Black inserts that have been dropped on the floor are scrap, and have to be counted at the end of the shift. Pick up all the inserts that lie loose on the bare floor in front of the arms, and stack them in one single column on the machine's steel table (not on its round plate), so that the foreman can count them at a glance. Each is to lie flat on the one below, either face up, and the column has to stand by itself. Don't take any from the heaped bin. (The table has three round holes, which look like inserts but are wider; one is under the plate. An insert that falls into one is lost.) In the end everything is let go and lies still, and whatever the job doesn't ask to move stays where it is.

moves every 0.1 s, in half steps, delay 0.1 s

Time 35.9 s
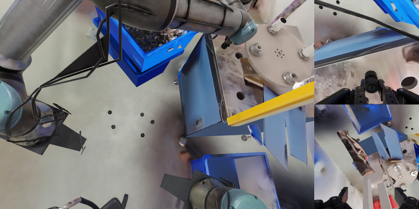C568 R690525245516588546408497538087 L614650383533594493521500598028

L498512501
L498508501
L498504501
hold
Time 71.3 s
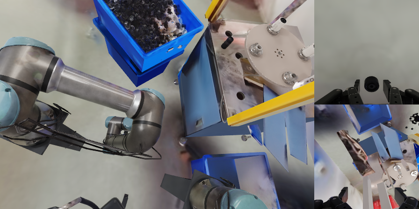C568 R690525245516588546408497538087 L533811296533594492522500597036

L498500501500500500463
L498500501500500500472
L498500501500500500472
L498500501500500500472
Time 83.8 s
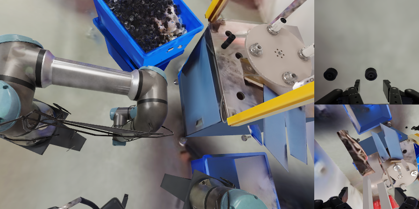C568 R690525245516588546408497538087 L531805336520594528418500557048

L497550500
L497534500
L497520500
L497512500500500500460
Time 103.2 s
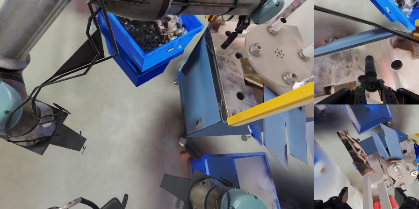C568 R690525245516588546408497538087 L615629383533594493521500598028

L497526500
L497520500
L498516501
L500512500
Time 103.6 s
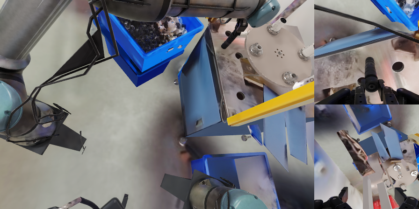C568 R690525245516588546408497538087 L615631383533594493521500598028

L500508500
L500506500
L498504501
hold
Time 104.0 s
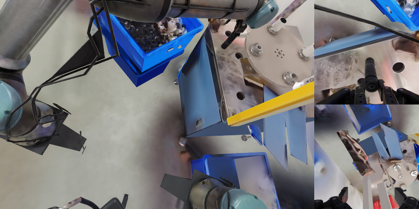C568 R690525245516588546408497538087 L615632383533594493521500598028

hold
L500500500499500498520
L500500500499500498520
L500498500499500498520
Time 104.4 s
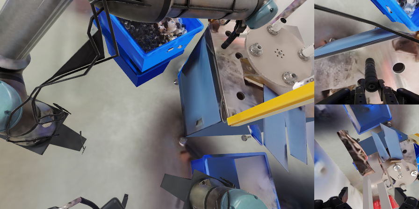C568 R690525245516588546408497538087 L615633383533594493521500598028

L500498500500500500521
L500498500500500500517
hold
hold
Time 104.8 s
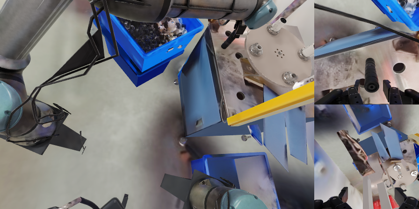C568 R690525245516588546408497538087 L615633383533594492521501598048

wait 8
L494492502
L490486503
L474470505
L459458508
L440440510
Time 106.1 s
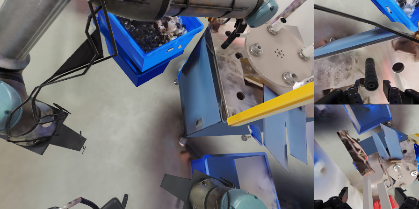C568 R690525245516588546408497538087 L613630383533594492521500598048

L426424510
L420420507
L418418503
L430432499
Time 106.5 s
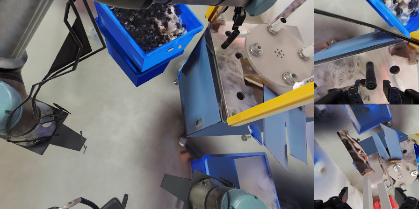C568 R690525245516588546408497538087 L605621384533594492521500598048

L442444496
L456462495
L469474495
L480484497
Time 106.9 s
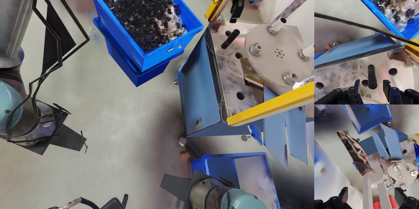C568 R690525245516588546408497538087 L599615384533594492521500598048

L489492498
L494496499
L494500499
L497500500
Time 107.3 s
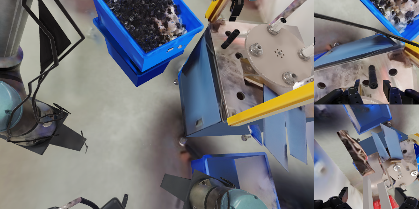C568 R690525245516588546408497538087 L597614384533594492521500598048

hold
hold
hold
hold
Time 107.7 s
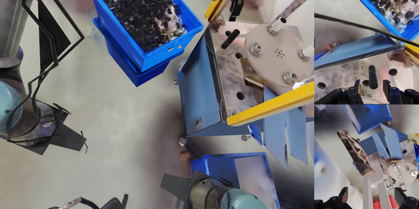C568 R690525245516588546408497538087 L597614384533594492521500598048

hold
hold
hold
hold
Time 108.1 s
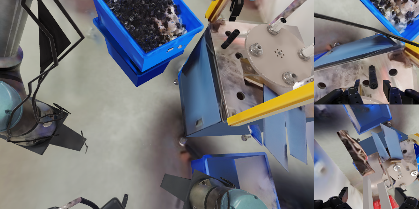C568 R690525245516588546408497538087 L597614384533594492521500598048

hold
hold
hold
hold
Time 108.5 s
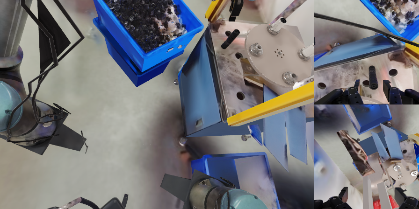C568 R690525245516588546408497538087 L597614384533594492521501598048

done
